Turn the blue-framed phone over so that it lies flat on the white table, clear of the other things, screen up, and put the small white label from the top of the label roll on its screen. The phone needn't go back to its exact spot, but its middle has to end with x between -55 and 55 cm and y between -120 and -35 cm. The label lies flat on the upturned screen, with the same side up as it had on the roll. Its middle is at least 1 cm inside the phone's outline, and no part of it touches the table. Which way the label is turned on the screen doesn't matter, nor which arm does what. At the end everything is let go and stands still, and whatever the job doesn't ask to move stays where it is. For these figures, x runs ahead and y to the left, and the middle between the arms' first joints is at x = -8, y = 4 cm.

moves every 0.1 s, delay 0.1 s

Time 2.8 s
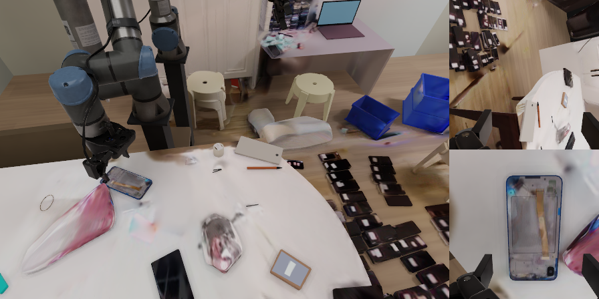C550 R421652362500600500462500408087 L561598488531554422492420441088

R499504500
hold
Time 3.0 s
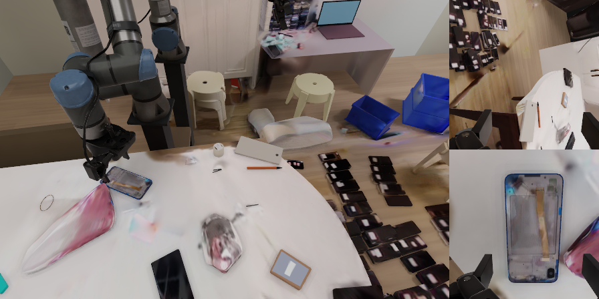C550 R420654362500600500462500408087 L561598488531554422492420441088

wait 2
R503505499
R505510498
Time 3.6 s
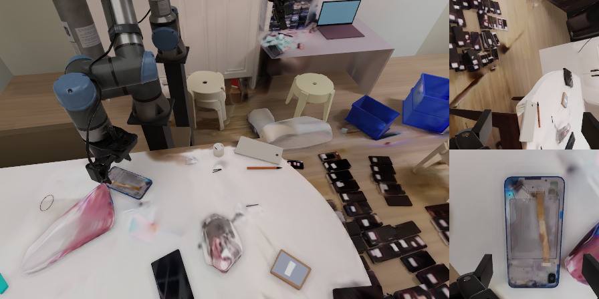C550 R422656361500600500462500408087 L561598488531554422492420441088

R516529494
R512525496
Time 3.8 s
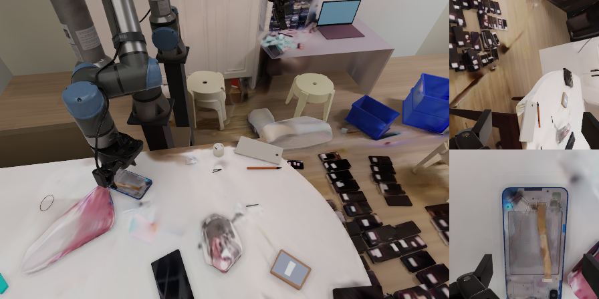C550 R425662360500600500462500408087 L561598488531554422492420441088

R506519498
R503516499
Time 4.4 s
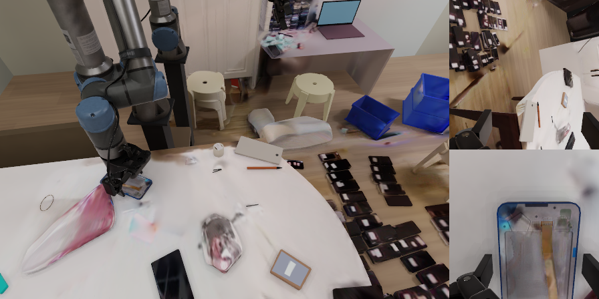C550 R427670359500600500462500408087 L561598488531554422492420441088

hold
hold
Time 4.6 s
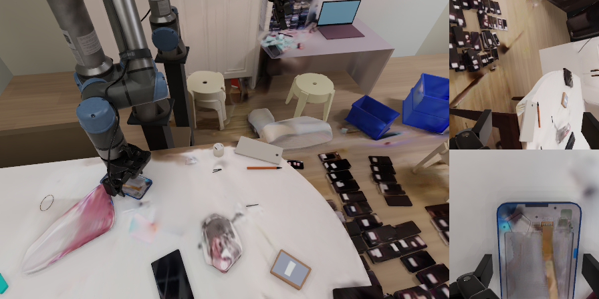C550 R427670359500600500462500408087 L561598488531554422492420441088

R500500500500500500460
R500500500500500500460
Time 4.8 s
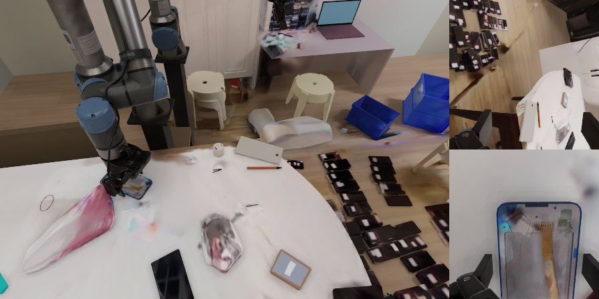C550 R427670359500600500462500408087 L561598488531554422492420441088

R500500500500500500460
R500500500500500500460
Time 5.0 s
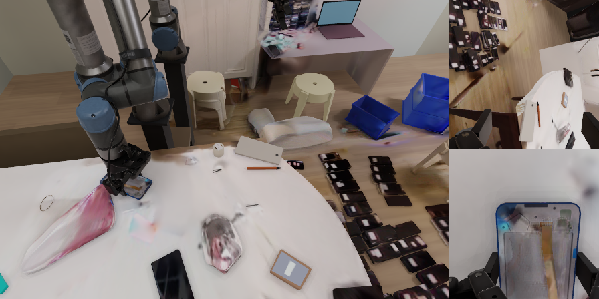C550 R427670359500600500462500408075 L561598488531554422492420441088

R500500500500500500460
R500500500500500500460
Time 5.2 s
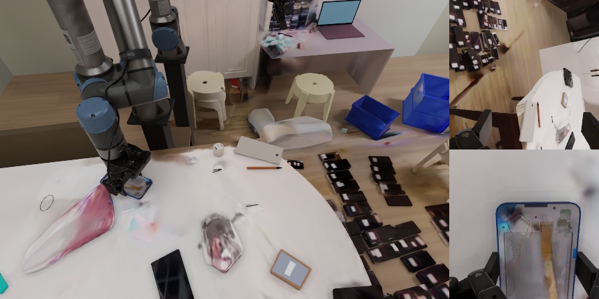C550 R427670359500600500462500408075 L561598488531554422492420441088

R500495500 L499501495
R500490500 L497502491499500500500
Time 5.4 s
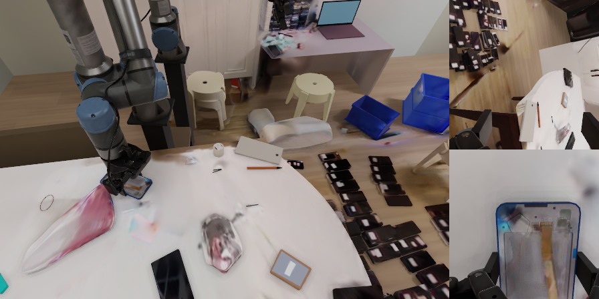C550 R427670359500600500462500408075 L561598488531554422492420441088

R501477499 L493505480497500500500
R503467498501500499490 L489508472495500501500
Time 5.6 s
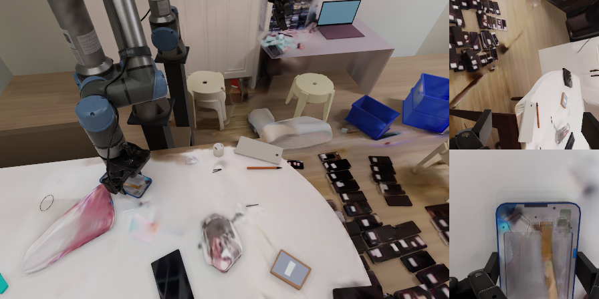C550 R427668359499600500462500408075 L561598486531554421492419442088

R515463498505500498490 L484510459493501502500
R526465499509499496490 L482512453492501502500
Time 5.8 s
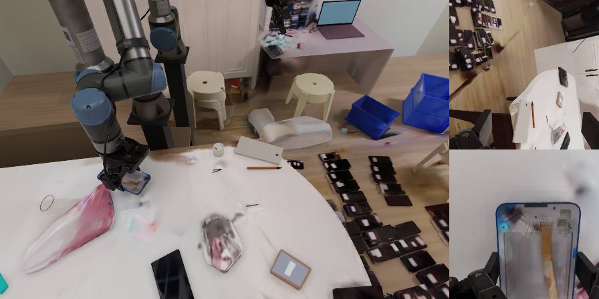C550 R428662359500600502462502408075 L559600480530551419492417445088

R545471500516499494490 L480513448491502502500
R556475501520498493490 L480514448490502502500
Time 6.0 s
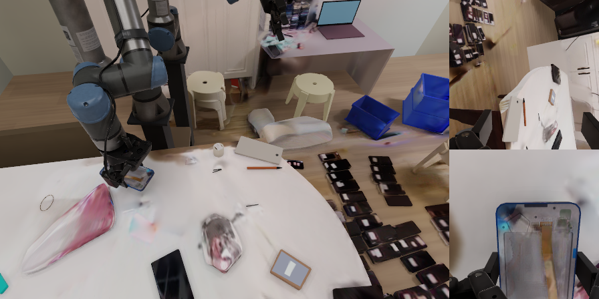C550 R433656359502600509463509408075 L556602471529547417492414449088

R567479502524498492490 L479514447490502502500
R569480503525498491490 L479514447491501502500
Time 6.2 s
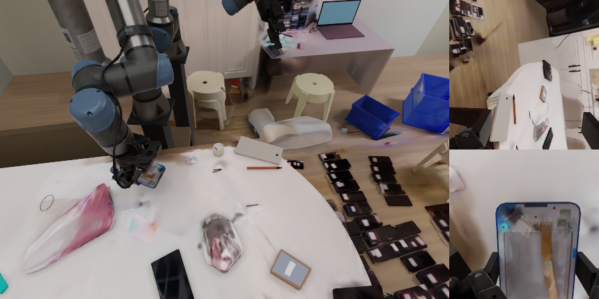C550 R444652360506597523464524410075 L552604462528542413492411455088

R570479504526498491490 L480513447491501502500
R569479504526497491490 L481513448491501503500
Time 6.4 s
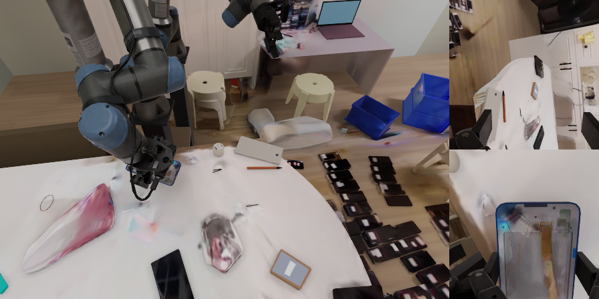C550 R457648360511592539467540414075 L548606452527537411493408460088

R568479505526497491490 L481513448491501503500
R568479505526498491490 L480513448491501502500
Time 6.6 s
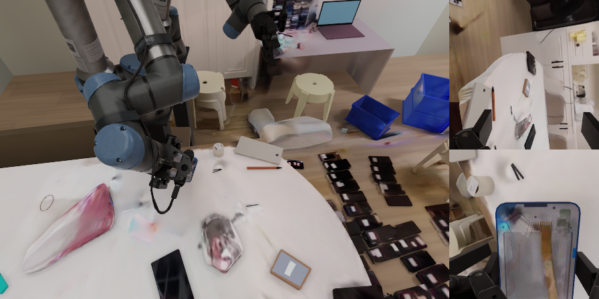C550 R470644361515583554471556422075 L545609442526532409494406466088

R567479506526498492490 L480513447491502502500
R567479506525498492490 L480513447491502502500
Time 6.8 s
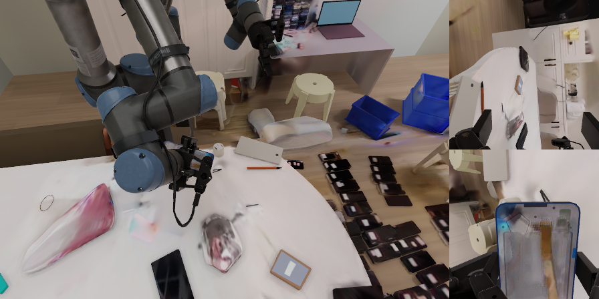C550 R482640363519572567476570433075 L542611432525526407495404472088

R567479507526498491490 L481513447491501502500
R567478507526498491490 L480513448491501502500
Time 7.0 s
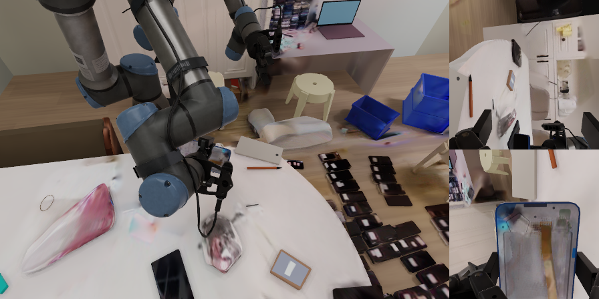C550 R495636364521559578480581445075 L538613423523521405496403477088

R566478508526498491490 L480514448491501502500
R565478508525497491490 L480513448491502502500
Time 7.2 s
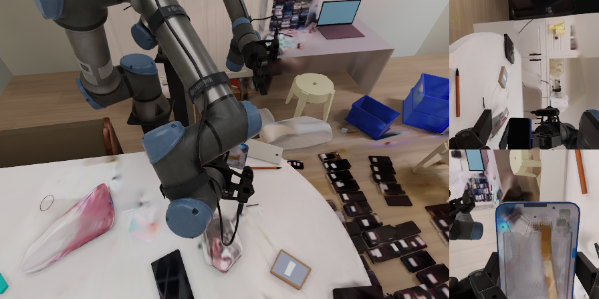C550 R507632366523543587486590459075 L535616413522516404497402483088

R562480509525498491490 L481513448491501502500
R560480508524498492490 L481513449491501502500
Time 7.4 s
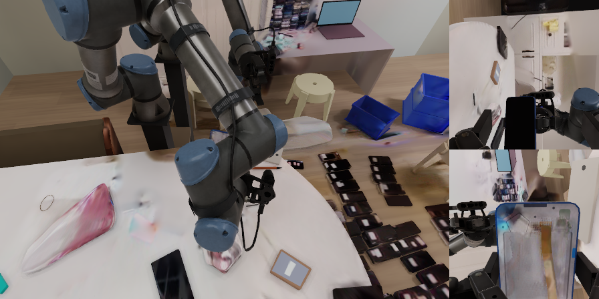C550 R519628367523527594492596474075 L531618403521510403498401489088

R548485507519499494490 L483512456493501502500
R538488505515499495490 L485510462494501501500
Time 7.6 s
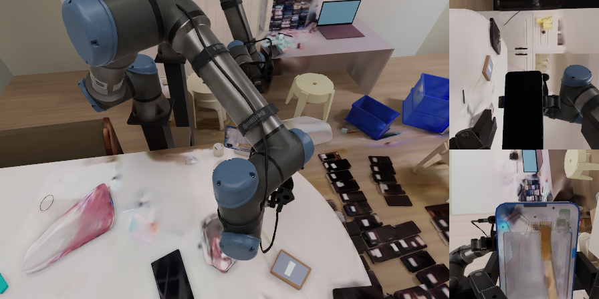C550 R529625369523511597496599489075 L528620394521505402499400494088

R520494503508499497490 L490506475496501501500
R511497501504499498490 L493504483497501501500
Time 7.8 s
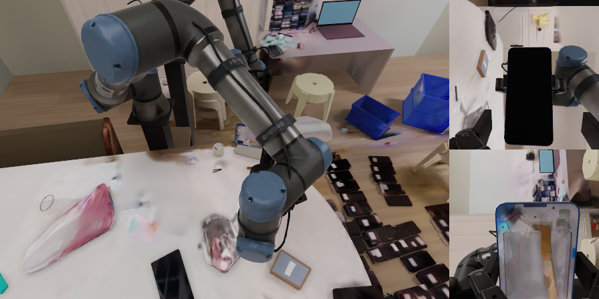C550 R535623370522502597499600498075 L526622388520502402499400498088

R502499500 L497502494
L498501497
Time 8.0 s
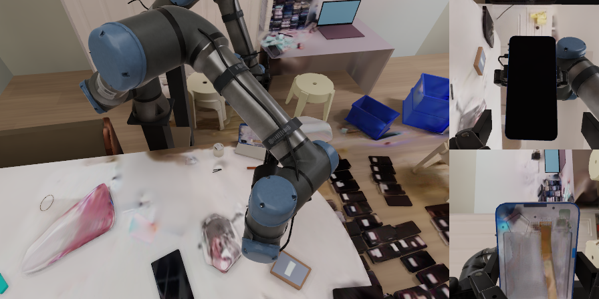C550 R537623370522500598500600500075 L525622385519501402500400499088

hold
hold
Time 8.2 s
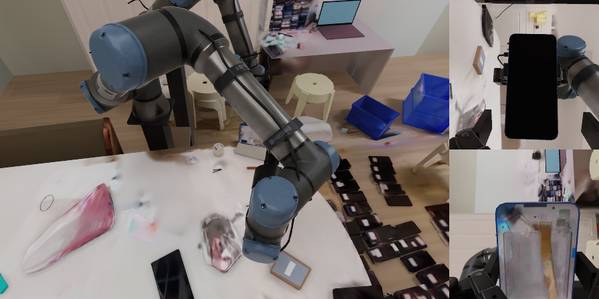C550 R537623370522500598500600500075 L525622385519500402500400500088

L500501494
L500501489
L502502476
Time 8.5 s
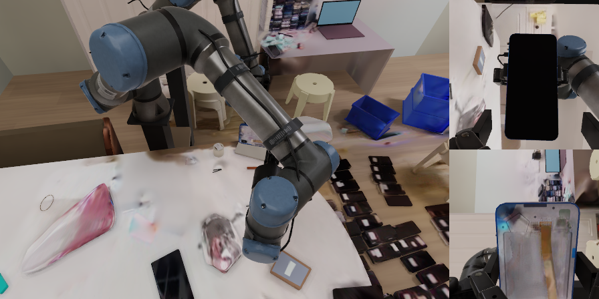C550 R537623370522500598500600500075 L525622384519500402500400500088

L503502468
L503502466
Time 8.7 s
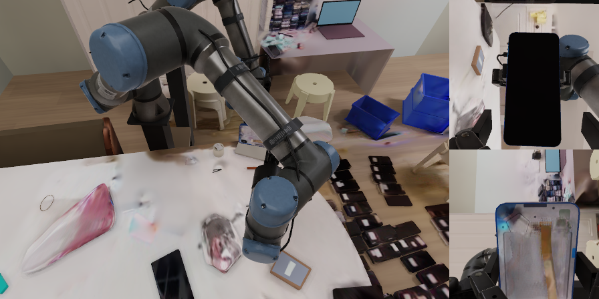C550 R537623370522500598500600500075 L525623379519500402500400500088

L502502472500499500500
L502501479
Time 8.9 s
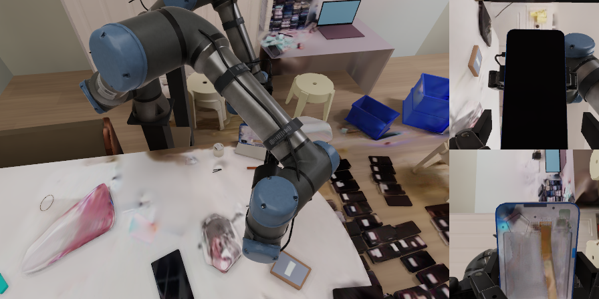C550 R537623370522500598500600500075 L526623373519500402500400500088

L502501484
L502500489
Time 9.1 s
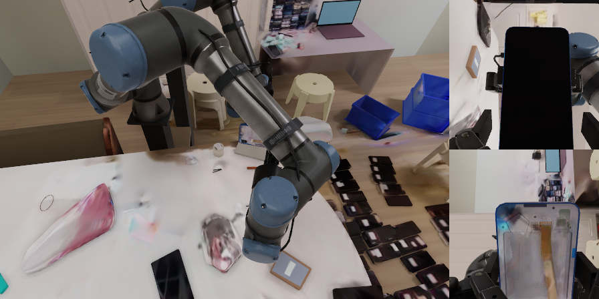C550 R537622370522500598500600500075 L526623369520500402500400500088

L501501492
L500501496
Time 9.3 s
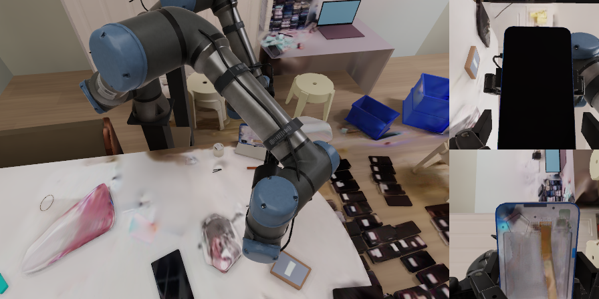C550 R537622370522500598500600500075 L527623367520500402500400500088

L500501498
hold
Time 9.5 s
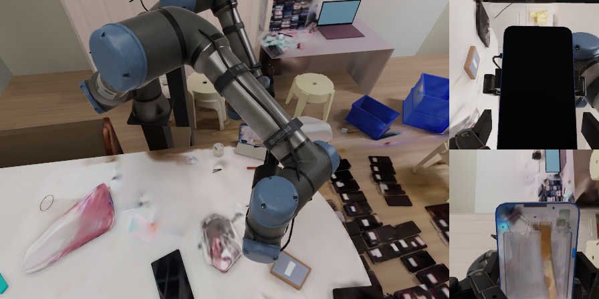C550 R537622370522500598500600500075 L527623367520500402500400500088

hold
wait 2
L500500500500500500460
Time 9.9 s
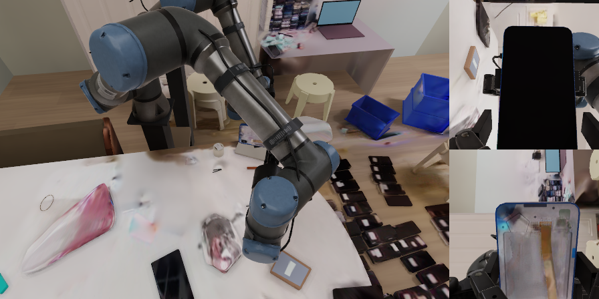C550 R537622370522500598500600500075 L527623367520500402500400500088

L500500500500500500460
L500500500500500500460
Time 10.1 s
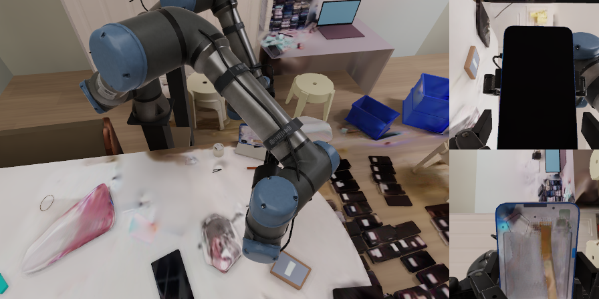C550 R537622370522500598500600500075 L527623367520500402500400500081

L500500500500500500460
L500500500500500500460
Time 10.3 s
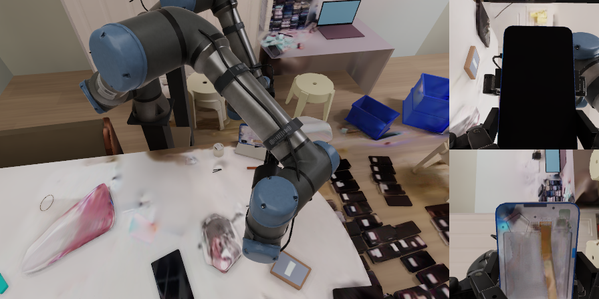C550 R537622370522500598500600500075 L527623367520500402500400500075

L500500500500500500460
R500500500500500500514
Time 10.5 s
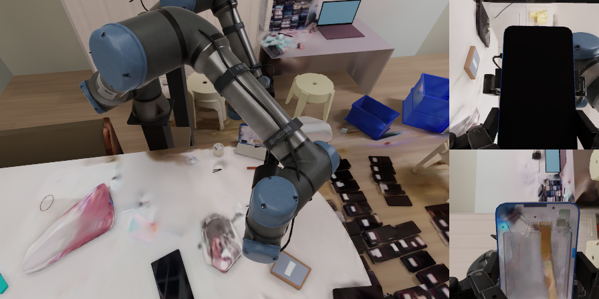C550 R537622370522500598500600500075 L527623367520500402500400500075

R500500500500500500512
R499500496500500500512
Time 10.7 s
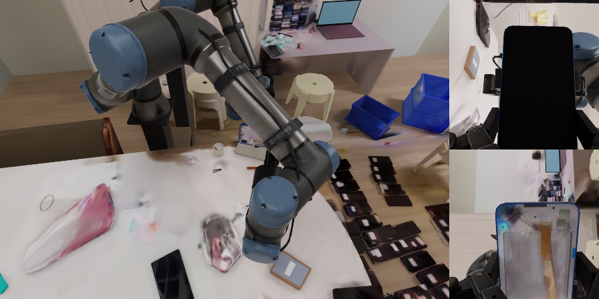C550 R537622370522500598500600500077 L527623367520500402500400500075

R499500492500500500508
R495501477
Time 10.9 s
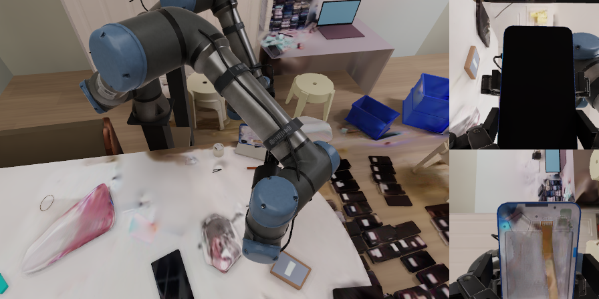C550 R537622369522500598500600500087 L527623367520500402500400500075

R491502465499501501500
R486504463495503504500 L501502499502501499490
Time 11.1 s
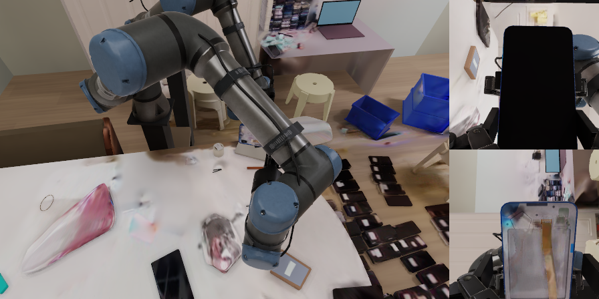C550 R536622365522500598500600500087 L527623367520500402500400500075

R484505471491504507500 L502504498503502497490
R480507485485507511500 L507508495509505492490
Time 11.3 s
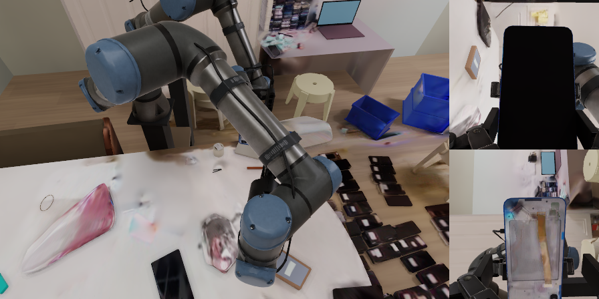C550 R533623358524505597498600496087 L527624366519502402500400498075

R477507494480509514500 L510510493513507489490
R475507500476511517460 L514515490519510485490
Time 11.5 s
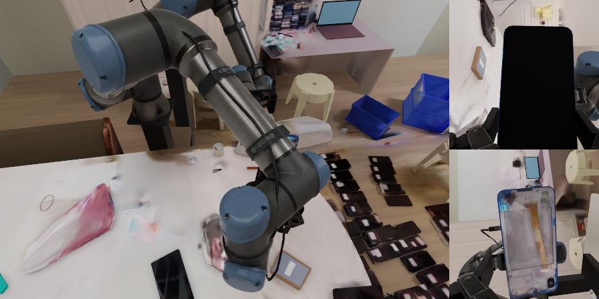C550 R530625355527516595490599486087 L528626365516507402494400492075

R475507500475511517460 L516516489521512483490
R474508499475511517460 L518517488523513481490
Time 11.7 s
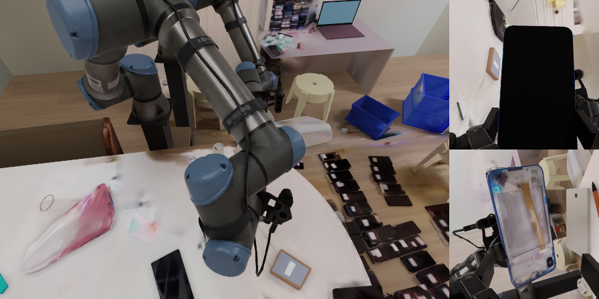C550 R525626355531534589478593472078 L531630363511518402484403480075

R473508499475511517461 L517517489523513481490
R473508499475511518476 L517517488523513480490
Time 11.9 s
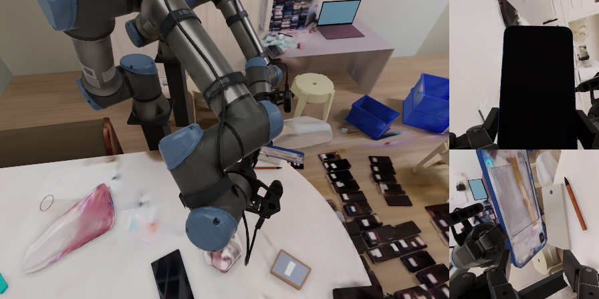C550 R520628355532551580466585459050 L534634361506532405471410468075

R473508499475512518486 L517517489523513481490
R474508499475511517500 L517517488523513481490
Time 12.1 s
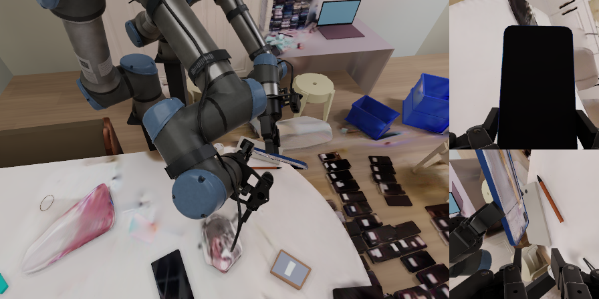C550 R515629355531567568453572449031 L537638359503546411458420458075

R473508499474511517500 L517517488523513481490
R473508499474511517500 L517518488523513481490
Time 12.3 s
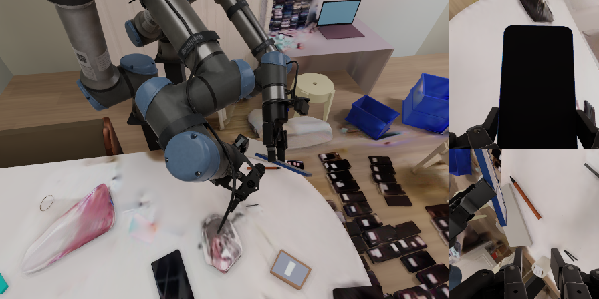C550 R510631354527580553442558442031 L540642357502559419445433450075

R473508499475512517500 L517521489524513481490
R474508499476511517500 L517522489524513481490
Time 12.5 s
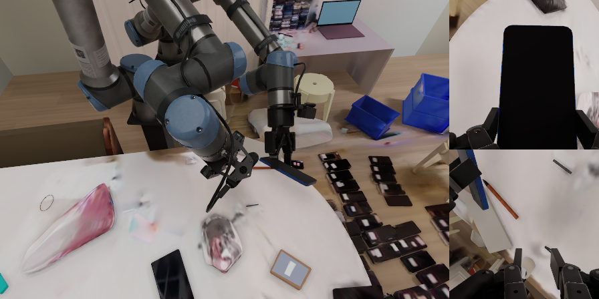C550 R505632354520591537432540438031 L544645355503570429433448446075

R474507499476511517500 L518521488523513481490
R478506499479509514500 L517522489522513483490
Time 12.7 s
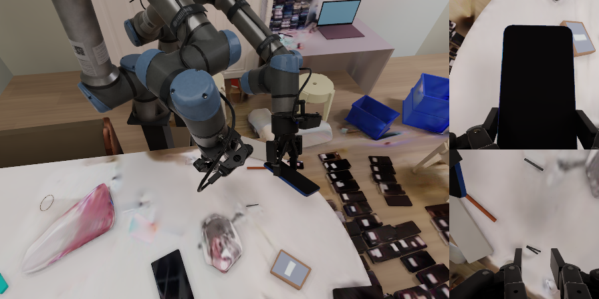C550 R500634354512597521424523439031 L547649353507580440423466446075

R482504499483507511500 L516522490522512484490
R489503500490504506500 L512527492517509487490
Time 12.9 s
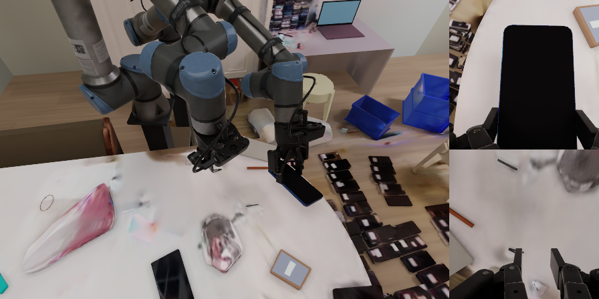C550 R496635353504600507420508441031 L550653351511587451416482448075

R494502500495502504500 L509532494513507490490
L505533497506504495490
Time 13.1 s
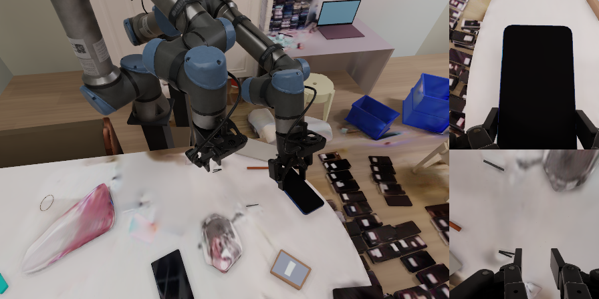C550 R494635353500600501418501443031 L553658349516590460412495452075

L502529498503502497490
L500520500
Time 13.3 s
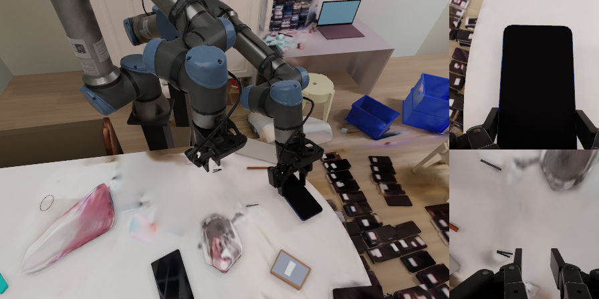C550 R493635353499600501418500443031 L554664349518591463411499454075

L500515501
L500508500
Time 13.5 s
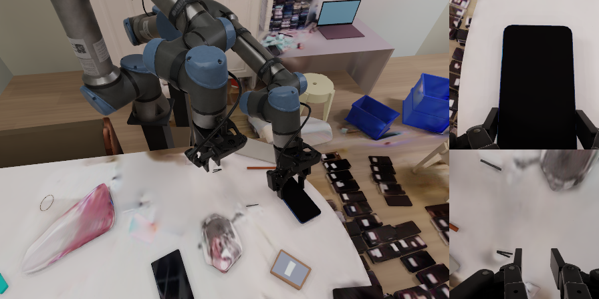C550 R493635353499600501418500443031 L554667349519591463411500454075

L500506500
L500503500500500500514
